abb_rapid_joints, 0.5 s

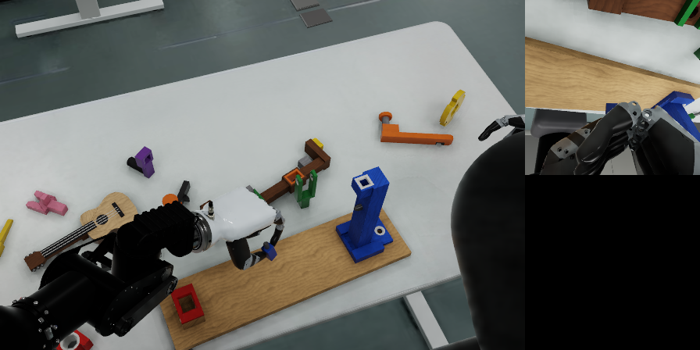R joints 37 -80 7 105 -27 -27 30, 396 -275 204, 35 94 4, 94 -35 4, 32, tips -46 122 179, -51 176 197, -52 124 145, -72 130 134, -91 136 124. L joints -64 29 0 -78 99 3 -16, 386 55 68, -38 -46 -80, 57 -80 19, 13, tips 52 117 185, 55 168 195, 55 125 144, 76 130 135, 96 133 126. Camera -14 172 858, 56 -15 -82, -26 -97 0
T_ROB_R: MoveAbsJ [37.3,-79.6,6.6,105.5,-26.9,-26.6,30.0], vmax, fine, tool0;
T_ROB_R: g_MoveTo 32.3;
T_ROB_R: Set_thumb [-46.2,121.9,178.9];
T_ROB_R: Set_index [-51.0,176.3,196.6];
T_ROB_R: Set_middle [-52.4,124.5,144.9];
T_ROB_R: Set_ring [-71.6,130.1,133.8];
T_ROB_R: Set_little [-90.9,136.1,123.7];
T_ROB_L: MoveAbsJ [-63.6,28.9,0.0,-77.7,98.8,3.4,-15.7], vmax, fine, tool0;
T_ROB_L: g_MoveTo 13.4;
T_ROB_L: Set_thumb [51.5,116.5,185.0];
T_ROB_L: Set_index [54.9,167.7,195.4];
T_ROB_L: Set_middle [55.0,125.0,144.0];
T_ROB_L: Set_ring [75.9,129.7,135.3];
T_ROB_L: Set_little [96.2,133.3,126.4];

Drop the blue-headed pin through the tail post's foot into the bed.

T_ROB_R: MoveAbsJ [36.1,-81.0,6.0,109.3,-24.6,-22.7,32.0], vmax, fine, tool0;
T_ROB_R: g_MoveTo 37.6;
T_ROB_R: Set_thumb [-46.2,122.5,178.7];
T_ROB_R: Set_index [-51.1,175.9,196.6];
T_ROB_L: MoveAbsJ [-59.4,31.7,-1.8,-79.9,96.8,9.1,-15.8], vmax, fine, tool0;
T_ROB_L: g_MoveTo 0.0;
T_ROB_L: Set_index [54.9,167.6,195.4];
